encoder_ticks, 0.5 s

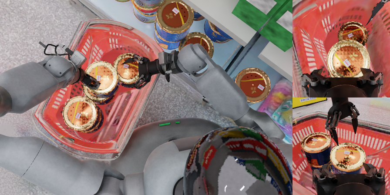R joints -42 78 -6 94 -14 -31 -63, 390 167 120, 3 81 -58, 100 -4 0, 85. L joints 115 42 -38 -108 -92 18 6, 406 298 105, 17 -18 -97, -73 -68 0, 97. Camera 101 113 1327, 16 -2 -99, -11 -99 0
1573,2938,1980,3116,1883,1697,1328,85,3359,2524,1613,825,1001,2258,2120,97

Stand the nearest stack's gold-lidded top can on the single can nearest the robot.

1580,2941,1973,3101,1886,1699,1333,85,3344,2509,1631,817,1009,2254,2123,95
